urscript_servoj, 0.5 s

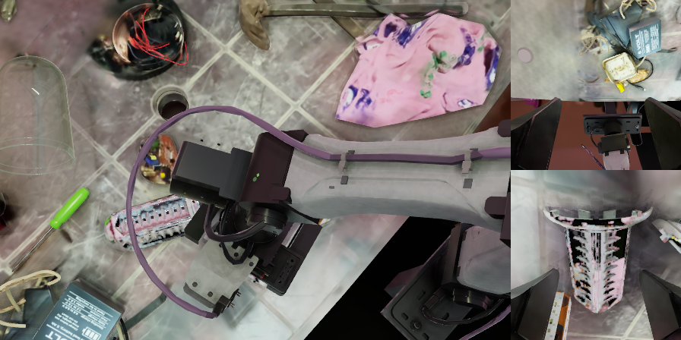R joints 29 93 51 -42 -13 -73, 231 -93 25, -3 25 -97, 97 23 2, 87. L joints 10 85 109 -88 5 10, 272 269 310, 44 -1 -90, -2 -100 0, 87. Camera 149 0 764, 18 -19 -96, -71 -70 0
servoj([0.5120, 1.6247, 0.8868, -0.7400, -0.2342, -1.2808]) # right
rq_move(1) # right
servoj([0.1738, 1.4906, 1.9063, -1.5305, 0.0870, 0.1743]) # left
rq_move(0) # left

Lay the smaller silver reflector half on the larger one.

servoj([0.5139, 1.6527, 0.8864, -0.7334, -0.2315, -1.2784]) # right
rq_move(0) # right
